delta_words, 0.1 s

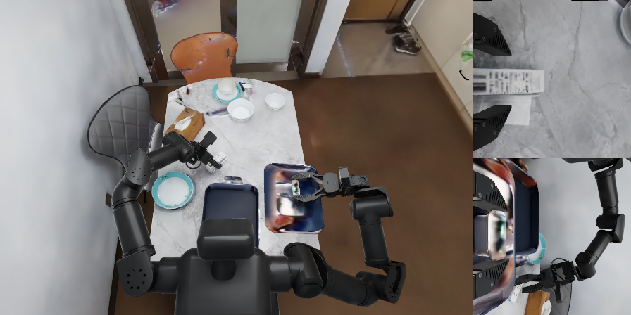R 244 994 426, -94 34 4, 4 0 100, 70. L -95 1233 684, 30 91 29, 70 0 -72, 76. Camera 1285, 1 87 50, 100 -2 0

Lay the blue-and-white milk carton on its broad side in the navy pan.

R right 0 tipaway 0 close 42 L right 2 down 7 away 2 tipaway 0 close 1
